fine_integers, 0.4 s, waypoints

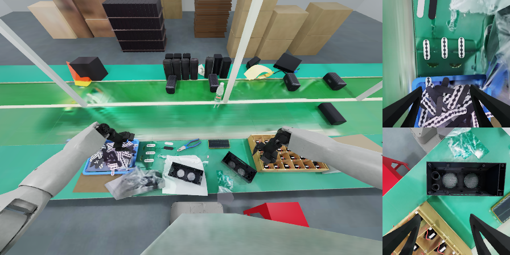R 400 -357 177, -26 22 -94, 64 77 0, 75. L 494 460 159, 0 -35 -94, -100 -1 0, 75. Base. Head 0 58. Camera 161 59 904, 54 0 -84, 0 -100 0
40039,-35721,17676,-9613,-26382,-1763,7518,49449,46037,15909,20313,-20199,3651,7480,0,0,0,0,10071

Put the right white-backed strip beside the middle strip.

done
